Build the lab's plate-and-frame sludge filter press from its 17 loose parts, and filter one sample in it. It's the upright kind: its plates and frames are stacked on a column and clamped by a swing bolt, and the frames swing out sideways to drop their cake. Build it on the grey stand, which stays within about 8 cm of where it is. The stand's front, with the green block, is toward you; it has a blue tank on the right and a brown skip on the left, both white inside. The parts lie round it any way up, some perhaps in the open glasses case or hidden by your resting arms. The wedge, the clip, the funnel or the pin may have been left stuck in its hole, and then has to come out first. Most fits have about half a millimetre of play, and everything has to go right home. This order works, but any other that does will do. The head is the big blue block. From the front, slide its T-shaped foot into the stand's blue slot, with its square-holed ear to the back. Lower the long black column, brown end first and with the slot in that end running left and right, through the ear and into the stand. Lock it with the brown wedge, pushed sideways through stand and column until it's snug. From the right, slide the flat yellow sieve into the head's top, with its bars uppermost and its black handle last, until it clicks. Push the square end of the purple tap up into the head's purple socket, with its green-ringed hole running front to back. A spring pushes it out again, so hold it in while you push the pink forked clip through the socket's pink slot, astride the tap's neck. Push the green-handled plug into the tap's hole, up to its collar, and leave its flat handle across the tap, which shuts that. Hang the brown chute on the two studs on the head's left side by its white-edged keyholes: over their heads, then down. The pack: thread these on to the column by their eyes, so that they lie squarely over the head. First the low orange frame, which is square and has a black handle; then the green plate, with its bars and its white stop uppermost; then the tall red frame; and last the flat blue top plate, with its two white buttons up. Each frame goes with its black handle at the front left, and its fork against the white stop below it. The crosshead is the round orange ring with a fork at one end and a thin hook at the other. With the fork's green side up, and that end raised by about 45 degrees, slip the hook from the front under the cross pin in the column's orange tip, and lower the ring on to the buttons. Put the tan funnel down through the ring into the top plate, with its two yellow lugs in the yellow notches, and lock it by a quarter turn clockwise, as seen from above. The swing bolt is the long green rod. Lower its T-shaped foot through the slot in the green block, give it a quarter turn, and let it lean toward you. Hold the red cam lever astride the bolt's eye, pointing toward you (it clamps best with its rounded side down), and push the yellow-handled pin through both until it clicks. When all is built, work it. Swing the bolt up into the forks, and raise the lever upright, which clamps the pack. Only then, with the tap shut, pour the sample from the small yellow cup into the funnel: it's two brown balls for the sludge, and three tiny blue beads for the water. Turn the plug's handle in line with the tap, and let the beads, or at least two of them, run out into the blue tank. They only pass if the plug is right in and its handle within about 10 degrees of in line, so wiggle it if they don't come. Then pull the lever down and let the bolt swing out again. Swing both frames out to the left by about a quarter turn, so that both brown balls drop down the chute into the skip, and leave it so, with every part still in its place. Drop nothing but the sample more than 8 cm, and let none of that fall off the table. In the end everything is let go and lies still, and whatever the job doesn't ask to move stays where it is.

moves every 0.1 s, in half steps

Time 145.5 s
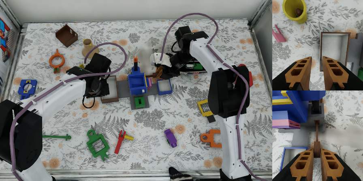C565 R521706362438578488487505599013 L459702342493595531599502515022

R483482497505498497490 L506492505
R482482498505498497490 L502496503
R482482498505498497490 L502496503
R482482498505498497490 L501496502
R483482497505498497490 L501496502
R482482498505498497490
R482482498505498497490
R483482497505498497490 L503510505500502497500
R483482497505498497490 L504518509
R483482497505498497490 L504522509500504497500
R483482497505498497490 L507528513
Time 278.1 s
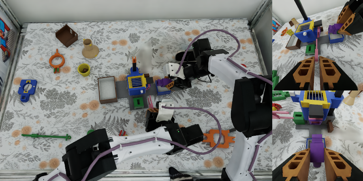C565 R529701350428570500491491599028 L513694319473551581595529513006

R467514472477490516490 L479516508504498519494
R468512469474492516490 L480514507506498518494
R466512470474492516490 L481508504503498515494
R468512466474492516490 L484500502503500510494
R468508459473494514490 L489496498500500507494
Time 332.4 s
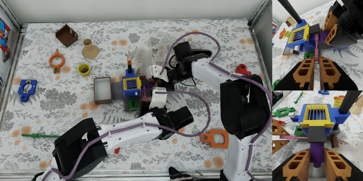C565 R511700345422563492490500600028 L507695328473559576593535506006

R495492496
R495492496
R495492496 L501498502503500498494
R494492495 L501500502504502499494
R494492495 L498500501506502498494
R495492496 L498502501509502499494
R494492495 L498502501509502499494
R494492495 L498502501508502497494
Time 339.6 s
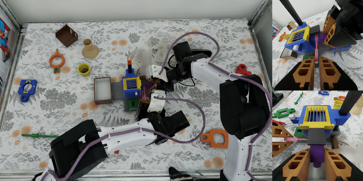C565 R511699345422562492491501600028 L506697329476550583594533507006

R488484497500496510490
R488484497500496510490
R488484497500496510490
R488484497500496510490 L501500502
R488484497500496510490 L501500504
R488484497500496510490 L500500507
R488484497500496510490 L499500508
R488484497500496510490 L498498511
R488484497500496510490 L498498514501500502494
R488484497500496510490 L496498515
R488484497500496510490 L496498518
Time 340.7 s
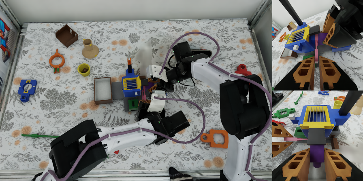C565 R511699345422562492491501600028 L506697329476550583594534507006

R489484498500496510490 L495498521
R488484497500496510490 L495498523
R488484497500496510490 L495498523
R488484497500496510490 L496498522
R488484497500496510490 L496498522
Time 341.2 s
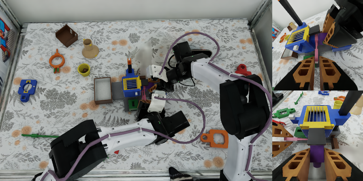C565 R511699345422562492491501600028 L506697329476550583593535506006

R488484497500496510490 L495498523
R488484497500496510490 L496498522
R488484497500496510490 L497498520
R488484497500496510490 L498496518
R488484497500496510490 L498496518
R488484497500496510490 L497498520502496496494
R488484497500496510490 L497498520502496496494
R488484497500496510490 L497498520502496496494
R488484497500496510490 L497498520502496496494
R488484497500496510490 L497498520502496496494
R488484497500496510490 L497496520502496496494
R490488497500498507490 L496498518
R494494499501498504490 L496498515502496499494
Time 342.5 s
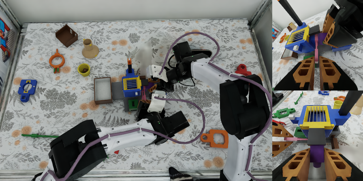C565 R511699345422562492491501600028 L506697329476550583593536505006

R496496498500498503514 L495498513
R499498498500500503507 L494500512
L493500510501496502494
R516518506501504492500 L493500507
R516518506501504492500 L493500507
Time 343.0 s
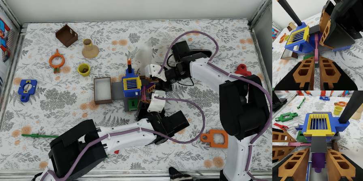C565 R508697344420559490488501599036 L506697329476550583593536505006

R516518506501504492500 L493500507
R522514507501504492500 L493500507
R527510507501504492500 L493500507
R537502508501504492500 L493500507
R546496509501504492500 L493500507
R556486509501504492500 L493500507
R565480512501504492500 L493500507
R562476522504506492505 L493500507
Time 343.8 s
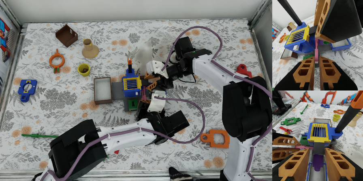C565 R507687344416552488484496599036 L506697329476550583593536505006

R568498533503512483505 L493498507
R569520542503516476500 L493498507
R573528551502520472500 L493498507
R570518560506522471500 L495498506
R566506568509524474500 L497498502
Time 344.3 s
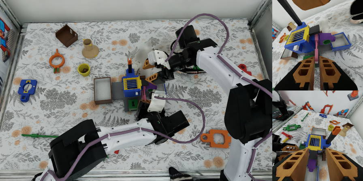C565 R506674347412546490482487598039 L506697329476551583593536505006

R567520563505524472500 L497500502
R563518563503526473500
R557514565502528472500
R550504573503530473500
R552524566499530471500
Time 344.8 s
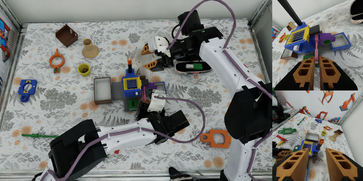C565 R504659353410543496484476596039 L506697329476551583593535505006

R529548558486528470500
R510568552477528467500
R494574551473526465500
R508600553473526465500
R535628559470530462500
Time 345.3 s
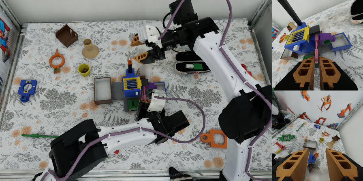C565 R495649352409540493482475595039 L506697329476551583593535505006

R555638564475532461500
R558632567479532461500
R559628569483532463500
R560626570483532463500
R557620565486530463500
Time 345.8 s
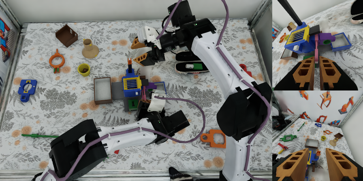C565 R497654354409542493485484598039 L506697329476551583593536505006

R539614548486524463500
R516598526487516465500
R499578508491510470500
R496560505496508473500
R491548501499506474500
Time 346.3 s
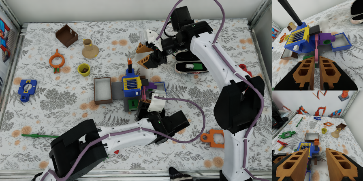C565 R499665358412548493490495599039 L506697329476550583593536505006

R490548500500504476500
R491550501500504476500
R495550503500504476500
R496546505500504476500
R496542505503504476500
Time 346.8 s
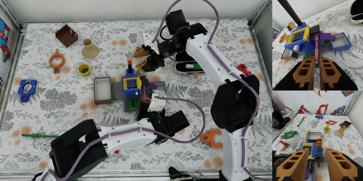C565 R498669356414549489488502599039 L506697329476550583593536505006

R497534507507504478500
R499524508509504479500
R500522510510506480500
R501522512510506480500
R501522512510506480500
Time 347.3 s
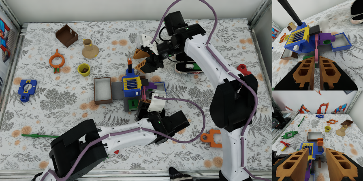C565 R497670355414550488488503599039 L506697329476550583593536506006

R501522512510504480500
R503520510510504480500
R504516512511504485500
R508512514508504487500
R509506513509504491500
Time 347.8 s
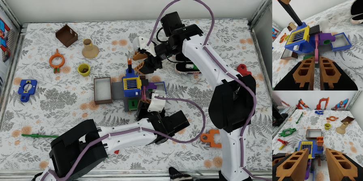C565 R497673356418556491489501599039 L506697329476550583593536506006

R507502510507502495500
R503502505
hold
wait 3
R490508500
R481516501
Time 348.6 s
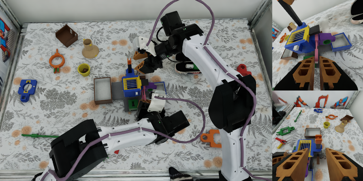C565 R497674357419558492490500600039 L506697329476550583593536506006

R481518501
R476524500
R476530500
R477534502
R481538501493502497500
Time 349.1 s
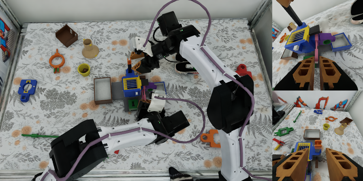C565 R494674357418557493489497599039 L506697329476550583593536506006

R480540500493502497500
R480538500493502497500
R477534499
R483532500
R487530499
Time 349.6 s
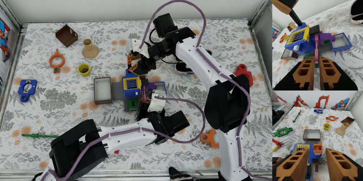C565 R491676357419557492489498599039 L506697329476550583593536506006

R493526500
R494526499
R494526499
R494526499
R494522499
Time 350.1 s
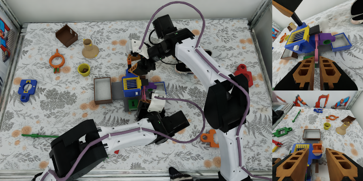C565 R491678357419558492489499599039 L506697329476550583593536506006

R494514499
R497506500
hold
hold
R502500499500500500467
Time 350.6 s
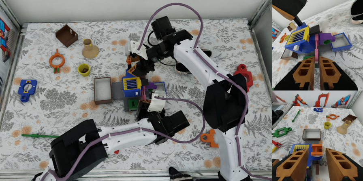C565 R490679357419558492490500599031 L506697329476550583593536506006

R502500499500500500466
R502498499500500500483
R502498499500500500493
R502498499500500500493
R502498499500500500493
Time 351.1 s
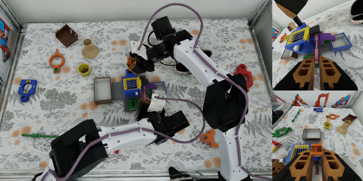C565 R490679357419558492490500599014 L506697329476550583593536506006

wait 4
R502500499 L499502508503496500494
R502502499 L498504514504492499494
L497504520504492499494
L496502525504492499494
L494502529
L495500531
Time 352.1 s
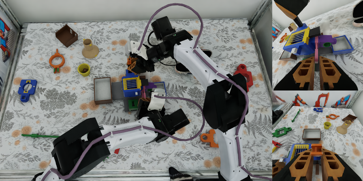C565 R490679357419558492490500600014 L506697332474548584594534510006

L497500530
L495500528
L496500522
L496498518
L493496517500498503494
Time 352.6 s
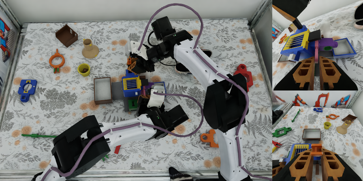C565 R490679357419558492490500600014 L506697335474547584593534510006

L491494519
L490494520501496502494
L490494517
L490494514
L489494513
L491494511
L489494513
L491494511
L491494511
L493494510
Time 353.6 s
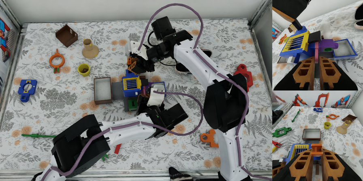C565 R490679357419558492490500600014 L505697336474547584593534510006

L493494510
L493494510
L491494509
L493494510
L493494510
L493494510
L493494510
L493494510
L493494510
R500502500500500500520 L493498505501498502514
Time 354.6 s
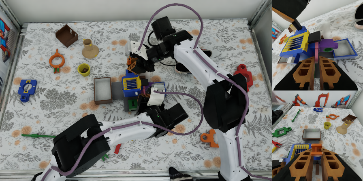C565 R490680357419558492490500600016 L505697336474547584593535510007

R500502500500500500520 L496502501500498503507
R501498502502500499515 L496502501
R497488507 L497506492
R506480508 L499510491
R514474510 L499510491
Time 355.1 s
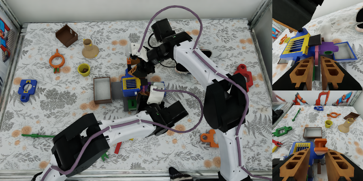C565 R491682355420559491490502599033 L505696337473547584594534511013

R530462511 L499508488
R541450510505500504500 L500506486
R552454514506500501494 L502504482
R551458513506500498494 L502502479
R544458510509500496500 L504500475
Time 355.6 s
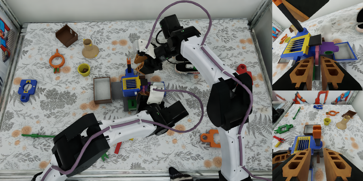C565 R498679357421560491491502600028 L505696337472547584594533513013

R541466505507498493500 L505500472498504504500
R546480506507500485500 L508496467498504504500
R554488513509502481500 L509494461496504505500
R559504517508502477500 L512490455496506505500
R562512517506504474500 L516490454496506505500
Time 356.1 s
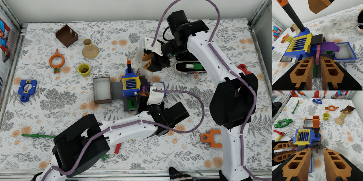C565 R505678359426567493491500600028 L505695336471546584593533514013

R572518522508504467500 L510474449495508503500
R583532524506504461500 L503456446495510503500
R578534520504504465500 L502452447496512501500
R572534518503504466500 L493436449496514498500
R566528514502502469500 L484422450495516493500
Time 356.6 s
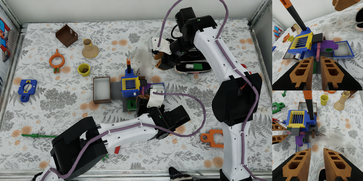C565 R519682363441581499494497600028 L504693332472547583593533513013

R560524516503502470500 L477410455496518491500
R563522516503502470500 L481402460497518490500
R572526518504504468500 L482408464496524481500
R578530520504504465500 L478424462492530479500
R582532522505506462500 L474430460490536475500
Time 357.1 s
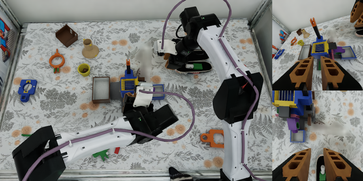C565 R530687366456590502495495600028 L492676328476546585594532509013

R590534526506506457500 L487426465490542463500
R596536527506506454500 L496428466490548455500
R586528524505504459500 L511446470490548458500
R590530522505504459500 L516454471490552458500
R593530524506504457500 L516458471490558455500
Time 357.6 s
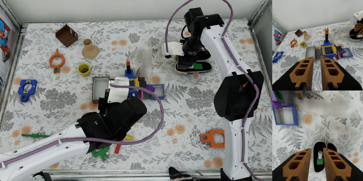C565 R544693370479597506496493600028 L479665326494551586598517497013

R578524520504504465500 L525470470491554460500
R577528521504504465500 L526462471495558455500
R576528524506504464500 L529460472497564451500
R560522521505504472500 L516470471497570448500
R543516519506502481500 L516464474501572443500
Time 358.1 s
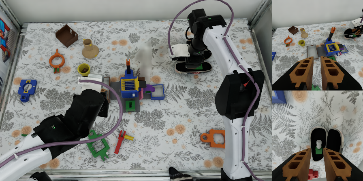C565 R554696372497600508497492600028 L466663326514556581599498484013

R528512515505502489500 L530468473504578440500
R519508513504500492500 L541476471509582440500
R515506511504500495500 L547490473511586440500
R515506511504500495500 L555494473517588441500
R513506511 L569476473523580449500
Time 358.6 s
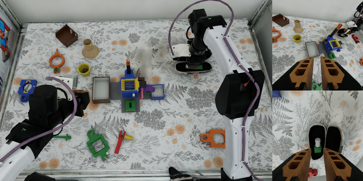C565 R556697373499600510497490599028 L454672328541556572591471471013

R509506506 L583470475529572457500
R504506502 L587466477530566463500
R500506500 L576474480530558469500
R499506498 L563474482527550473500
R499504498 L562468480530546476500
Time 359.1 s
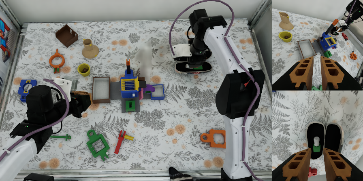C565 R557697374500599510497490599028 L457678328557550565582459459013

L561462479531544478500
L558462478529542479500
L555464478528540480500
L553466477528540480500
L554468476526540481500
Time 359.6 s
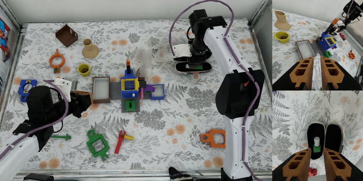C565 R557698374500599510497490599028 L457680329561546564579457456013

L553464474527538483500
L555458473526538484500
L553454472527536486500
L553454472527536486500
L553456472525536487500
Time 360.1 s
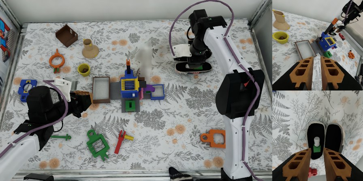C565 R557698374500599510497490599028 L457681330563544563577456453013

L552458470524536485500
L547460473522532487500
L541460478518528487500
L534462483515522490500
L527468486511518492500
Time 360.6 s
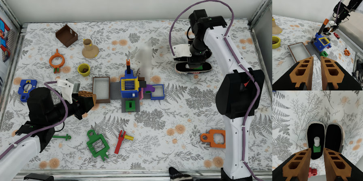C565 R557698374500599510497490599028 L461679328570538560571457444013

L517476490507512493500
L510484493504508495500
L505494497
hold
hold
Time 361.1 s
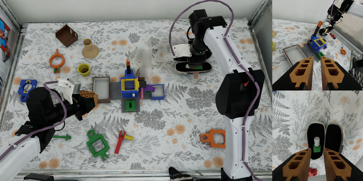C565 R557698374501599510497490599028 L463675326575534557566457438013

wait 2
R503514500
R504530502498500501500
R503528500
R503532505
R502532506
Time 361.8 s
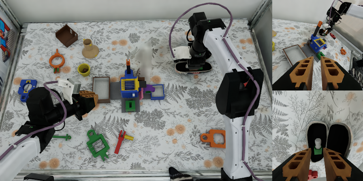C565 R558701373501600509497491600028 L463675326575534557566457438013

R502528506
R500526507
R500524510
R500524507
R499522506
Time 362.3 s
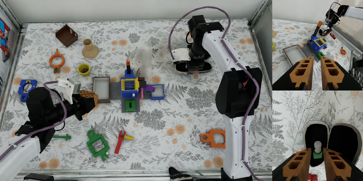C565 R558705374501600509497491600028 L463675326575534557566457438013

R500522503
R499522506
R500522503
R500518503
R500514503
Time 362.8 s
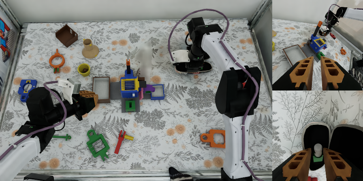C565 R558708374501600509497491600028 L463675326575534557566457438013

R500510503
R500510503
R501508502
R500508500
R500506500
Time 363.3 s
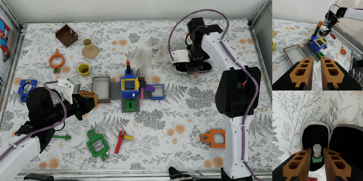C565 R558708374501600510497490599028 L463676326575534557566457438013

R499506498
R498504497
R498504497
R498504497
R498504497
R498504497
R498502497
R498504497
R498502497
R498502497
R497504495497500502500
R495504493
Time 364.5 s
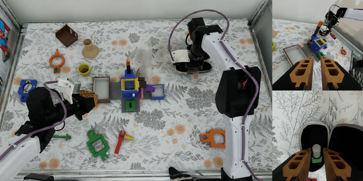C565 R558709375500599510497490599028 L463676327575534557566457439013

R495504493
R495504493
R495504493
R495504493
R495504493496500501481
R497504495496500501481
